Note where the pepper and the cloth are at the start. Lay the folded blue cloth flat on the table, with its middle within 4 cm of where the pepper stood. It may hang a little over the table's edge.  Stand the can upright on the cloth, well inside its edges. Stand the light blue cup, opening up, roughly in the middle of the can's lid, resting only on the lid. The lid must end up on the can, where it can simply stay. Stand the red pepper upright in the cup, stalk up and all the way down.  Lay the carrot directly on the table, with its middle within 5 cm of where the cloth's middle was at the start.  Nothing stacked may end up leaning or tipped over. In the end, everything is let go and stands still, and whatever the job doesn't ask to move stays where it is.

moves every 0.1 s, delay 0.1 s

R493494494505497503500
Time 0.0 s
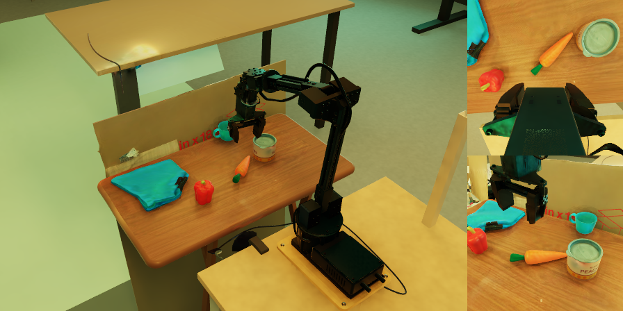C538 R505673489493600502411495454056

R487486488511494505500
R471487477515489507500
R456490466517482509500
R449498459518479509500
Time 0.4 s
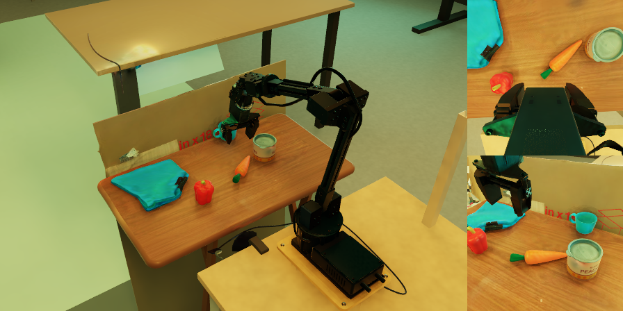C538 R496671482483597517417495445056

R448503459518479510500
R462525467508484503500
R478546478500492495500
R492540490498497493500
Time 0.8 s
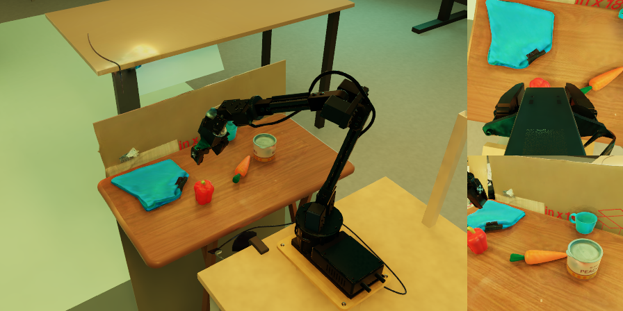C538 R481680470472592527428498431056

R498524495499497496500
R498506500
R499499501
R499498500
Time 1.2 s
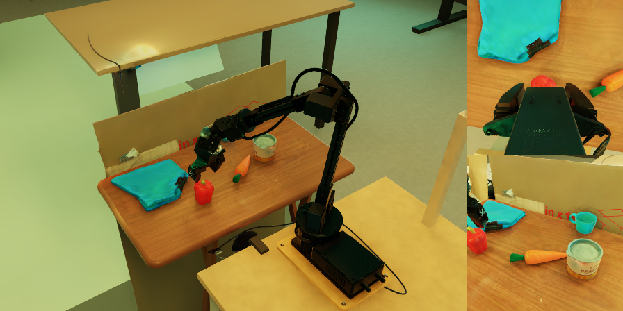C538 R480686469474593525429500430056

R499498500
hold
R499498500
R499498500
R499498500
R499498500
R499498500
R499498500
R499498500
R499498500
R499498500
R499498500
R499498500
R499498500
R499498500
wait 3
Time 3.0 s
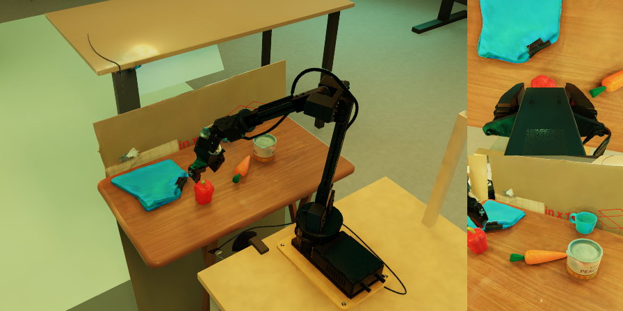C538 R480686469475593526429500429056

hold
R499506500
R498513499
R499520500
R501526500500501499500
R502523500
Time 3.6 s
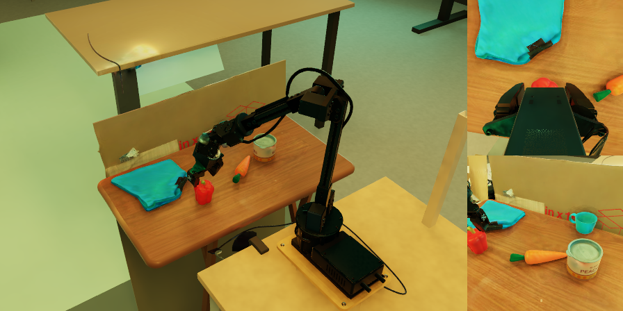C538 R479692470474593527429500430056

R502517499
R501509499499500500479
R501504500499500500479
R500502500500500500489
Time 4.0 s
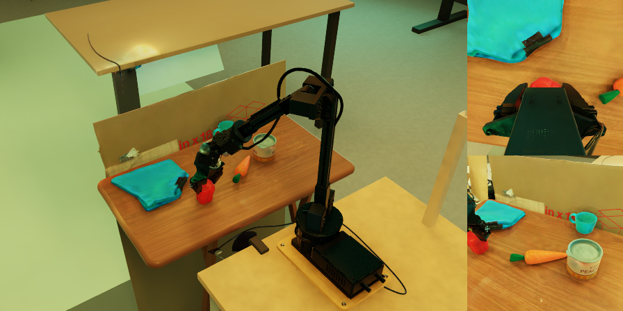C538 R480695469474593527429501430044

R500502500500500500492
R501502500499500500492
R501502500499500500492
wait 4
R497481500501501504490
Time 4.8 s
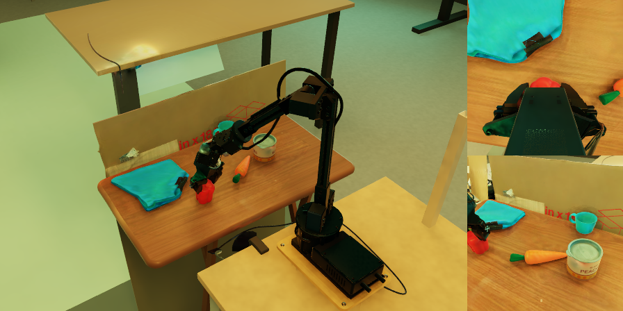C538 R479695469474593527429501429044

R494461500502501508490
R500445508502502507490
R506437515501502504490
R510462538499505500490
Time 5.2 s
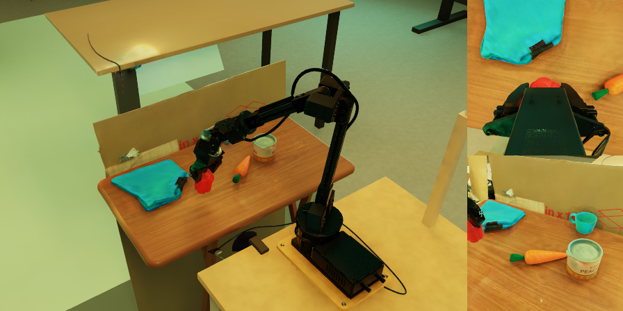C538 R479680469471592526431499428043

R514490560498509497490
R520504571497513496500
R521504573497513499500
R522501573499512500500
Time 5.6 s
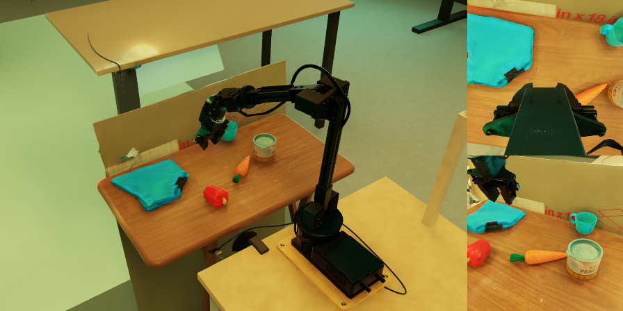C538 R483677494474592528424499435033

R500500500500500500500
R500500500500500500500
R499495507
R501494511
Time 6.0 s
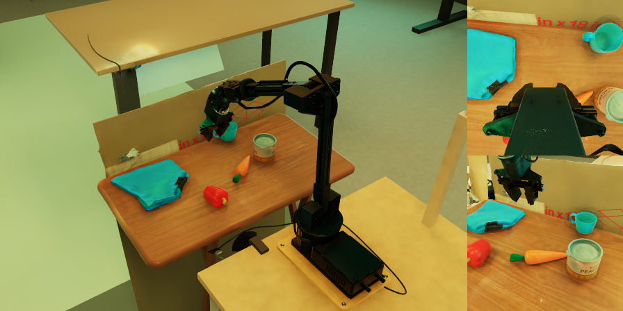C538 R484676501475592529423499436033

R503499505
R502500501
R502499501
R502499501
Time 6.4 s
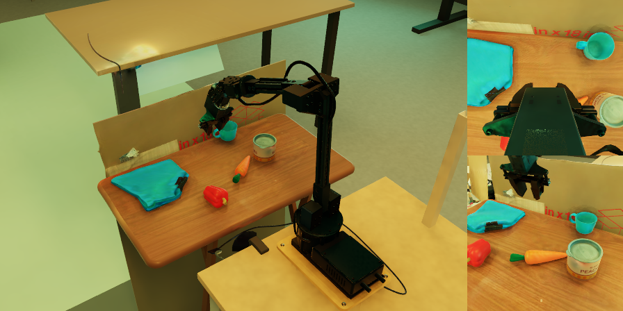C538 R484676502475592529422499437033

R502488493508491497523
R503478484515481493523
R503483477518474489513
R501490475518470487500
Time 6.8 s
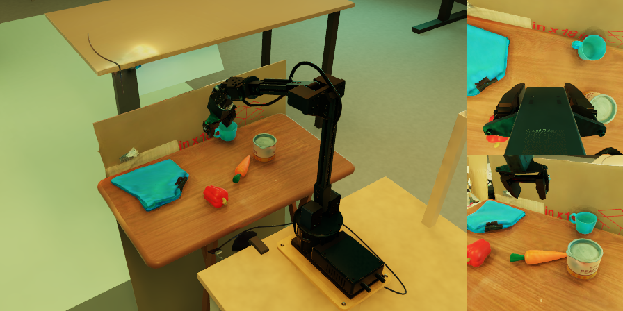C538 R487673498478590538437517424055

R501497473518465483500
R501497474520462481500
R501496474523459480500
R500497473524456479500
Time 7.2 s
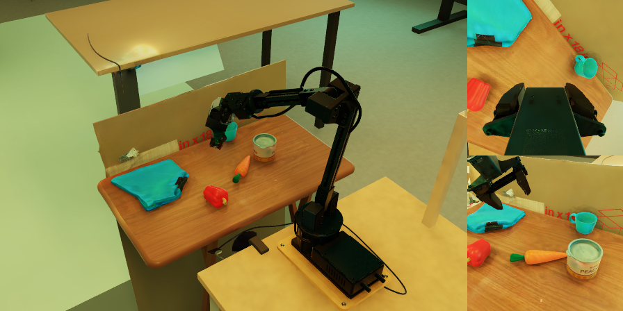C538 R489674489480584551495551414055

R500497473524455479500
R500497474525454479500
R501497474525454479500
R500497473526455480500
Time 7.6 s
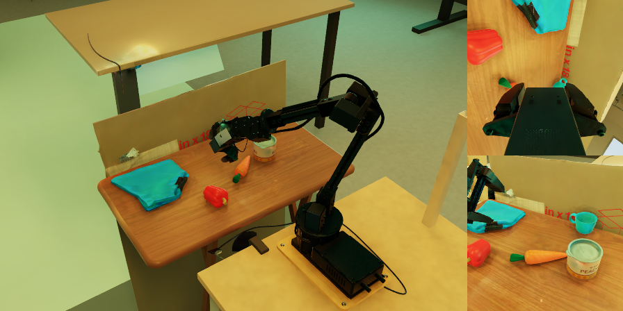C538 R490675479468572561563564457055

R500499474526457481500
R500501474525458481500
R501506477523462481500
R501510479521464481500
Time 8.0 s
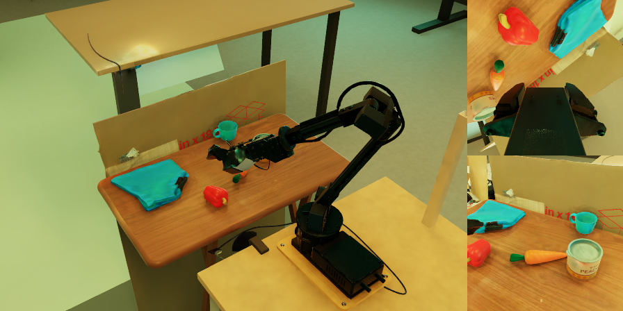C538 R490677469450563560586543526055

R503524487515470476500
R506536494511476472500
R504530497509481477500
R503520498507484483500
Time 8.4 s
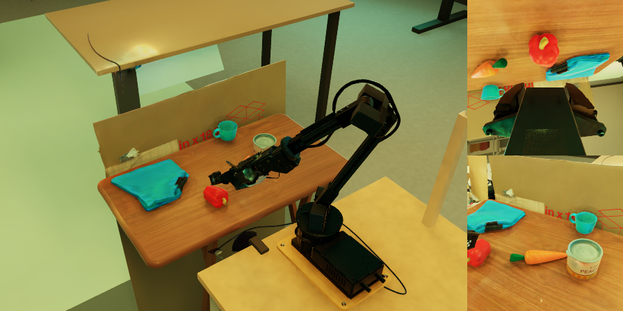C538 R491688464450569552576506565055

R500508499504491492500
R500503500
hold
hold
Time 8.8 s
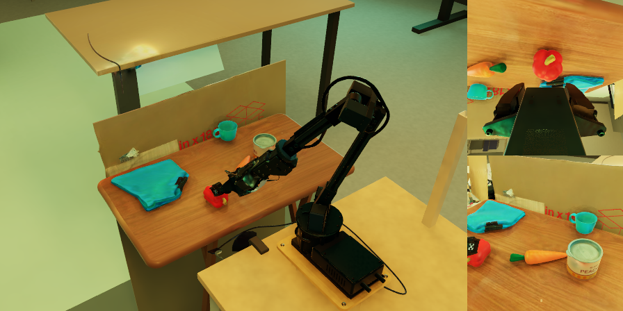C538 R491690463450571550569498572055

hold
R497503503
R495506505499501500500
R495513505497500498500
R496517505496501497500
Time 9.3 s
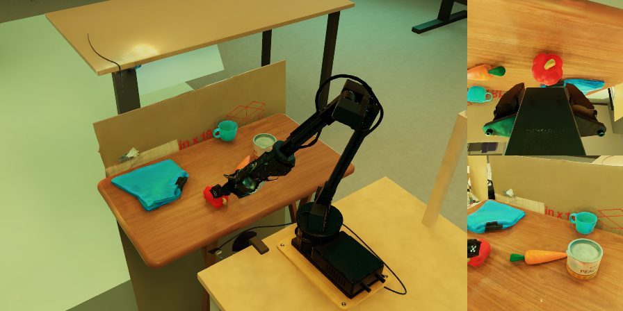C538 R491693464451573548569498573055

R496518505497501496500
R496518505497500497500
R497515504
R497512504499501498500
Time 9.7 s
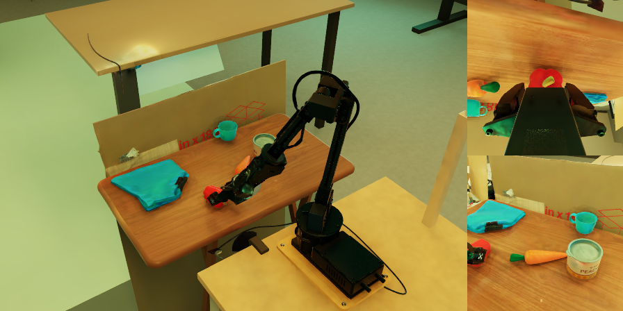C538 R489700464454577544568499573055

R498506503500500499479
R498501503500500500479
R499498503500501501488
R499498503501501501491
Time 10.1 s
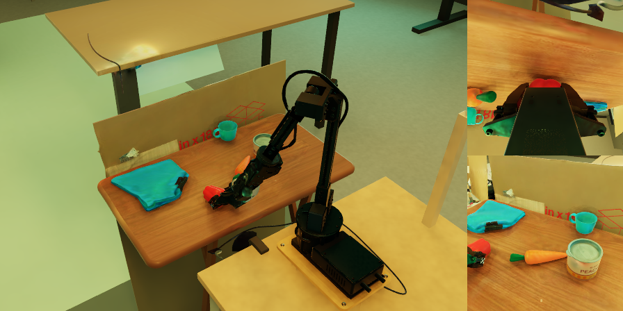C538 R489702464455579543568499574043

R499498503501501501492
R499498502501501501492
R499498502
R499498502
R499498502
R499498502
R499498502
R499498502
R499498502
R499498502
R499498502
R499498502
R499498502
R499498502
R499498502
R499498502
R499498502
R499498502
R499498502
R499498502
R499498502
R499498502
R499498502
R499498502
R499498502
R499498502
R499498502
R498482502502503508490
R497467501503505515490
R497457500502510522490
R500455499498515525490
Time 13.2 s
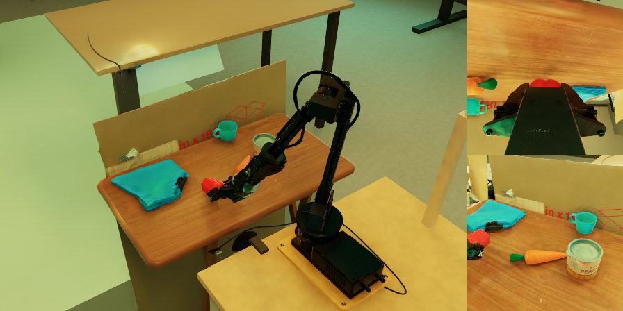C538 R488694465448570548573509568042

R502454510494523528490
R502453517492527531490
R505472529487534525490
R507491537481539519490
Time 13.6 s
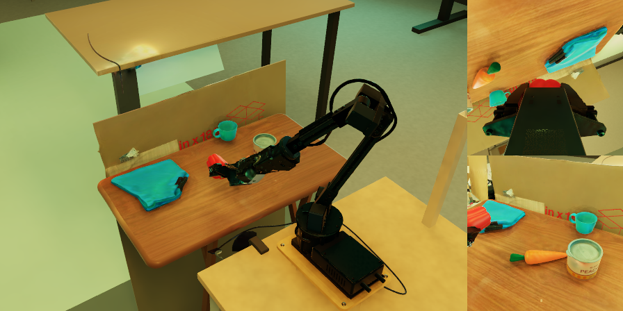C538 R489680470444559558583545533042

R508497544478544520490
R508499546477546522490
R508498546478546525490
R508498546478547527490
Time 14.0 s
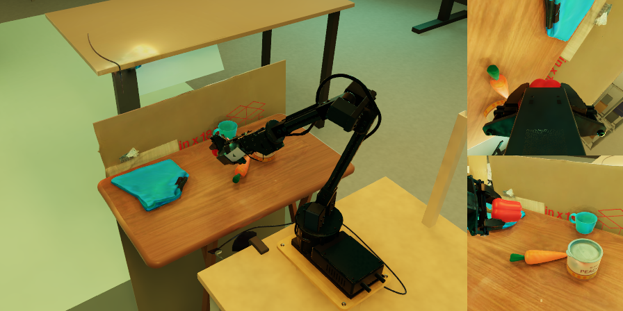C538 R490679487464567565562569463042

R508499546478545530490
R507498547480543533490
R507498547482541534490
R506497547484540534490
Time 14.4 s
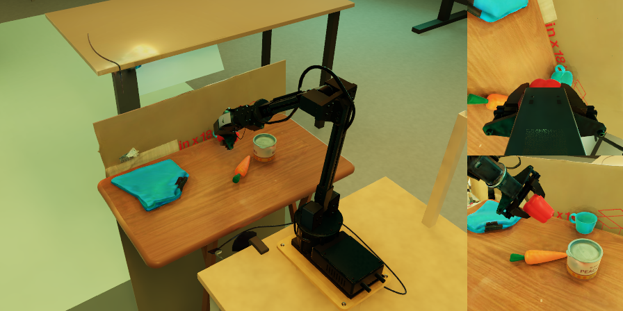C538 R491678504473574561492562422042

R507497547487537533490
R507497547489534533490
R508498546491530531490
R508497547493528529490
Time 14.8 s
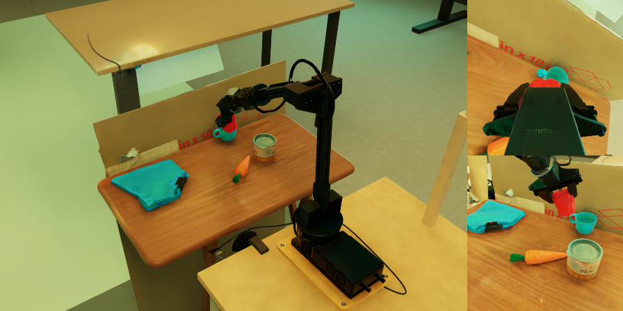C538 R492677522468572561433528432042

R507504541493524524490
R506511535493520520490
R503514519495512511490
R502513508497505504490
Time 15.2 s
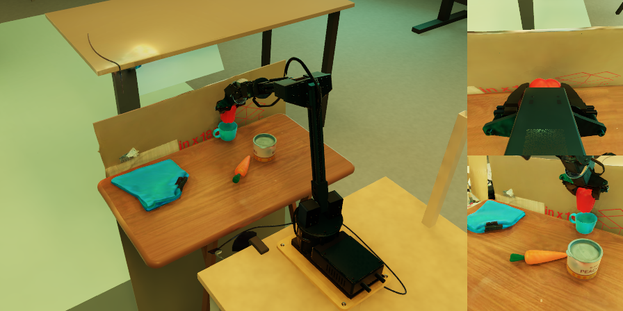C538 R493681535467570563412501453042

R500506503
R500500503
R500497502
R501497502
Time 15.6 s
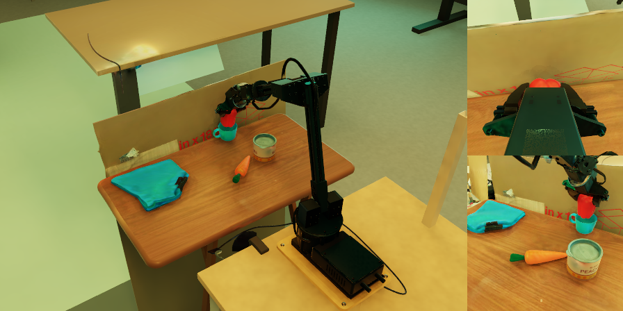C538 R493683535467571562411499454042

R500496503
R501496502
R501497502
R500496503
R501497502
R501497502
R501497502
R501497502
R501497502
R501497502
R501497502
R501497502
R501497502
R501497502
R500498501
R500498501
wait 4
R501508499
R501517498499500499490
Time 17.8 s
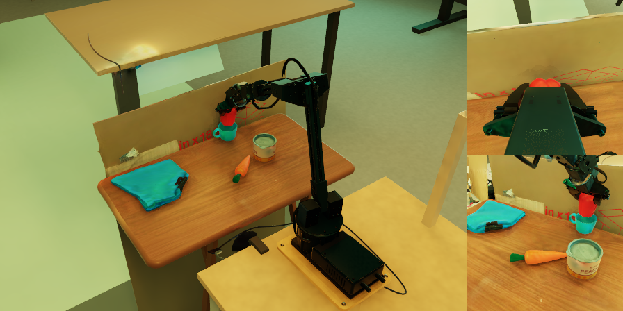C538 R493682536466569564411499454042

R500523498
R500528498
R500525497
R500521497
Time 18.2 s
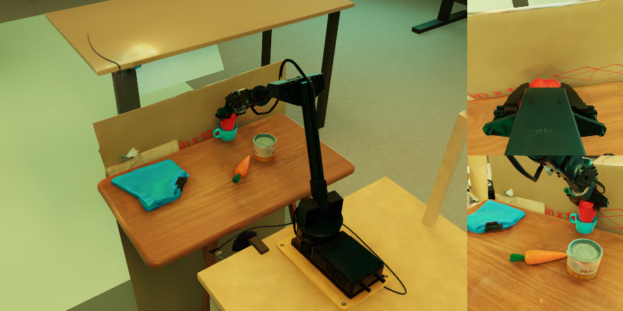C538 R493689536466569564411499454042

R499513498498500500515
R499507498498500500515
R500504497499499499510
R500503498
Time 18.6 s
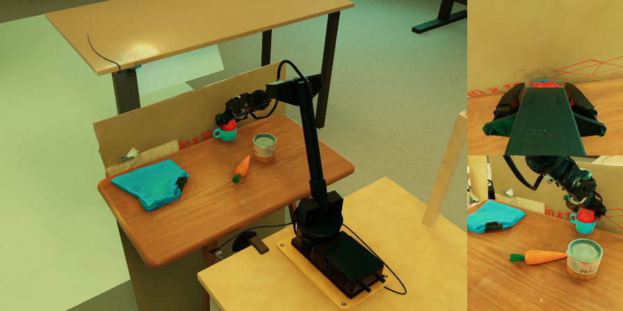C538 R493692536466570563411499454055

R500504498
R500503498
R500503498
R500503498
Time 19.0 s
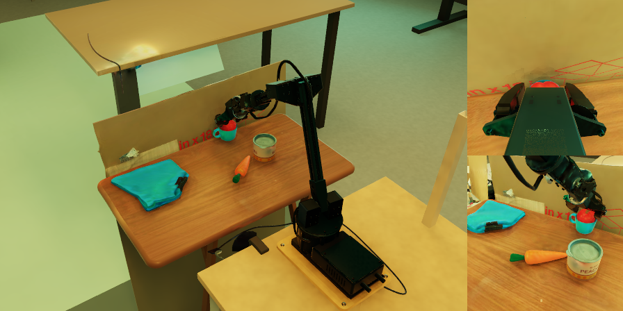C538 R493692536466570563411499454055

R500503498
R500503498
R500503498
R500503498
R500503498
R500503498
R500503498
R500503498
R500503498
R500503498
R500503498
R500503498
R500503498
R500503498
R500503498
R500503498
R500503498
R500503498
R499502499
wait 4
R500475501504500502500
R499450503508499503500
R491442492505499501500
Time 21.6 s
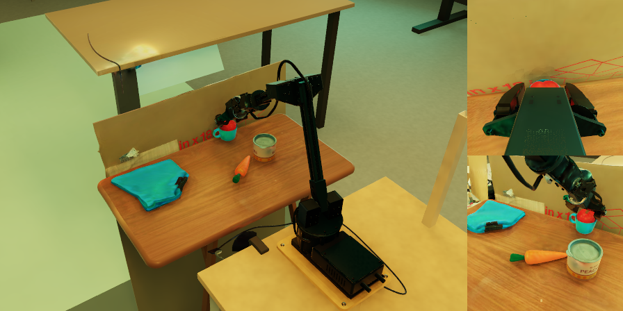C538 R493687536465568565411499454055

R485445479500499499500
R469467464492498495467
R454485452484498493467
R446510445479496489480
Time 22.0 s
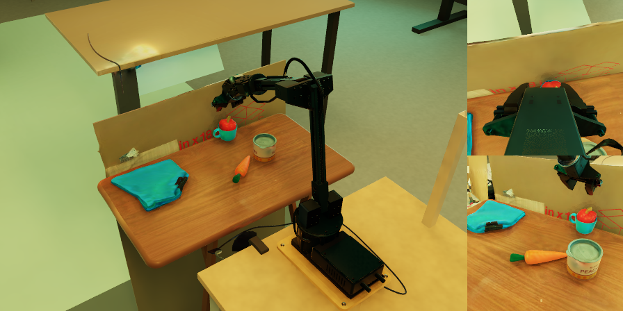C538 R487676525473579555409499458026

R446526446476496487500
R447522444475497488500
R447514442476498490500
R447504442478497492500
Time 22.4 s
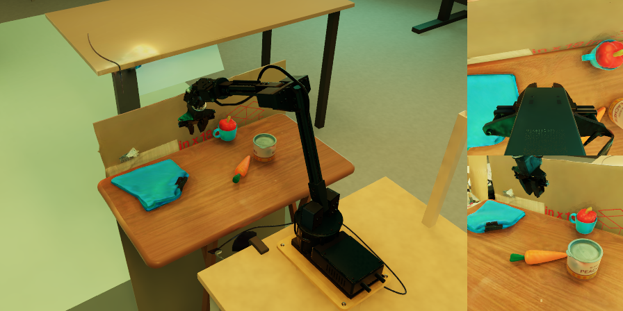C538 R468682504488596525410500457023

R449502443480496491500
R457514451483497492500
R463525458486497493500
R478534473492499495500
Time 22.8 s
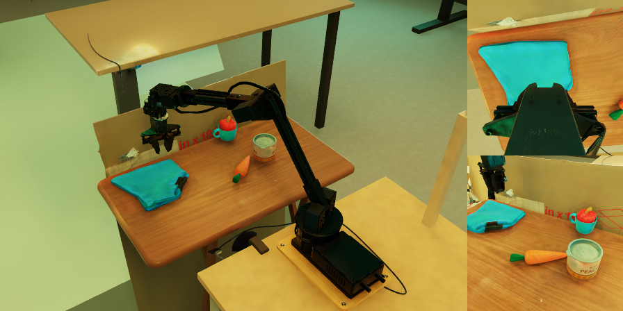C538 R451686485498600501411498455023

R490539487497499498500
R498528495
R502517500500501499500
R500507500
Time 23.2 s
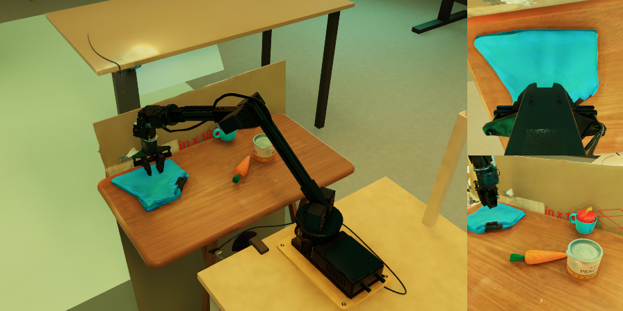C538 R448697482500600498411499454023

R500502500
hold
hold
R500506499
R500511500
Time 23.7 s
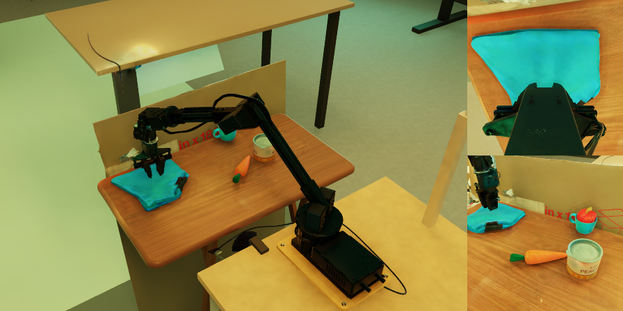C538 R448698482499600498411499454023

R500517500
R500521500
R501517500
R501511500
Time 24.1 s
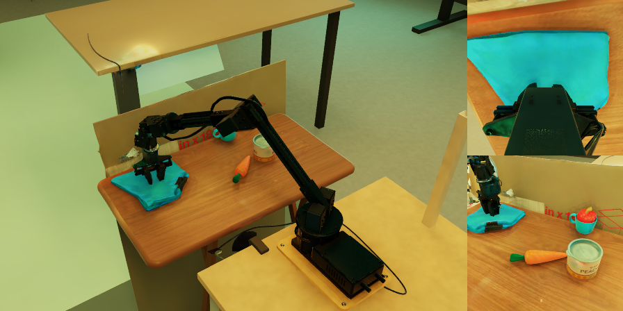C538 R448703482499600499411498454023

R509508495
R517507491
R529506484499500497500
R538505478499500496500
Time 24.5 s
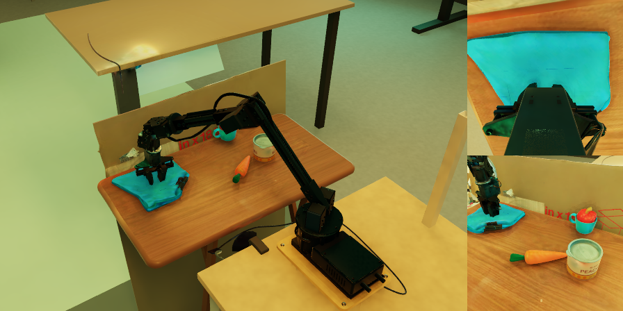C538 R451703480494600501411496454023

R541504477499500496500
R542504477498500497500
R541503477
R542503477499500497500
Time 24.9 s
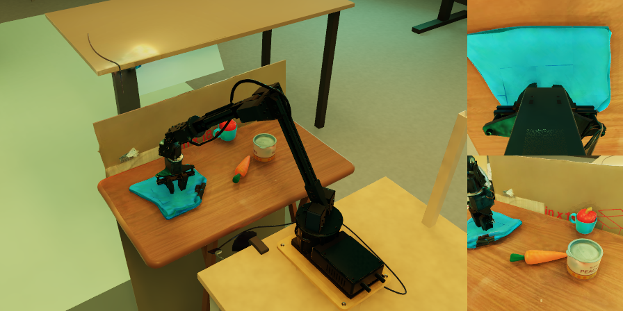C538 R466704472495600501411496454023

R540502478500500497500
R538502479499500497500
R530503484499500497500
R521503488
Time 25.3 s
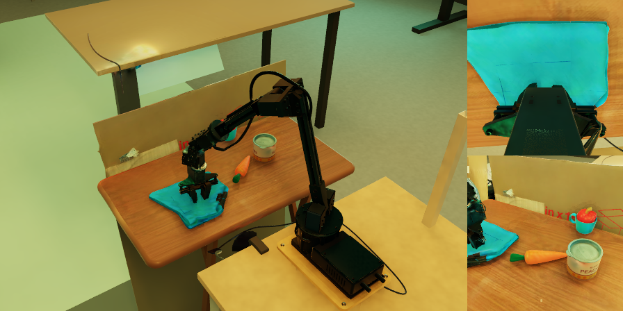C538 R479704465497600500411497455023

R508485495501500501500
R500467500503499505500
R497469501503499505500
R497476501502500504500
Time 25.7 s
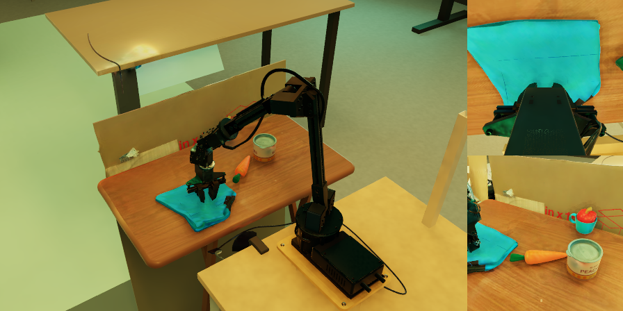C538 R482698464495600501411496456023

R502498498499499497500
R504512497497499494500
R502509498498499496500
R501505498499499497500
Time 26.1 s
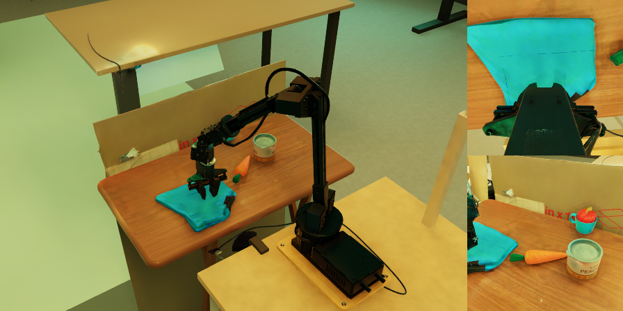C538 R483699463499600499410499456023

hold
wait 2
R499482503502500503500
R499467507504502507500
R507462518503509507500
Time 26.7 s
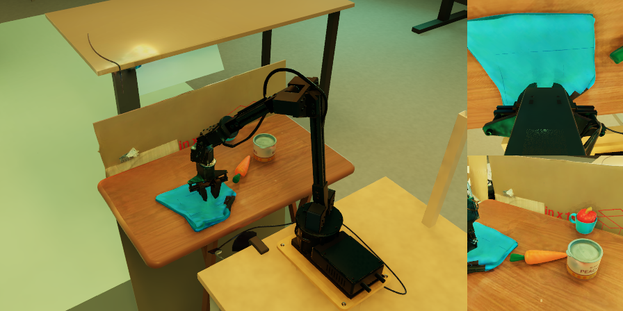C538 R483695463498600500410498456023

R516463527501516504500
R528487540498530499521
R536507549496542496521
R538510548496542497511
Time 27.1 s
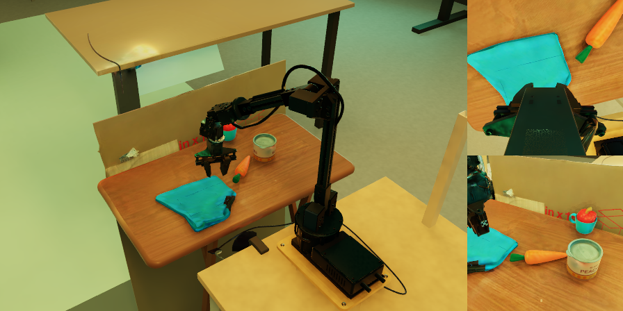C538 R491688476498600501401498488042

R535507545498539498500
R526506537500528501500
R520509530500518501500
R513512516499509500500
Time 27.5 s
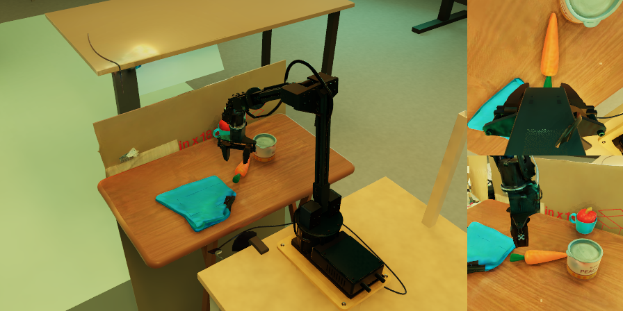C538 R502691490500600499404501527042

R507513505499503500500
R503508501
R502503501
R502502501
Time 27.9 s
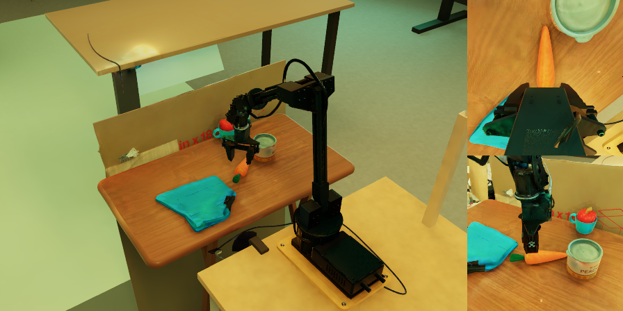C538 R503694492500600499405501530042

R502501502
R502501501
hold
hold
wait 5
